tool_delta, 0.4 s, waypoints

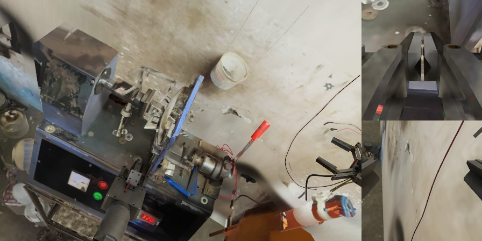R 712 612 381, -60 38 70, 63 -32 71, 82. L 107 723 280, 24 63 74, 95 0 -31, 2. Camera 745, 27 81 52, 95 -31 0

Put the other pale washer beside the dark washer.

R500500500500500500500 L496506464496499501498
